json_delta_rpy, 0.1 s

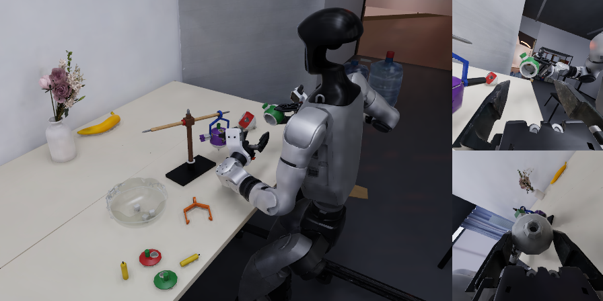R 210 -157 153, 78 63 -2, 29 -39 -87, 60. L 215 -36 141, 3 -96 28, -96 5 27, 73. Camera -264 889 718, 46 -72 -52, -84 -54 0

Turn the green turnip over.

{"right": {"position": {"x": -1.5, "y": 2.7, "z": 0.8}, "rotation": {"roll": 0.8, "pitch": -0.5, "yaw": 0.5}, "grip": 0.53}, "left": {"position": {"x": -1.8, "y": -1.7, "z": 0.5}, "rotation": {"roll": 0.5, "pitch": -1.0, "yaw": -0.3}, "grip": 0.86}}
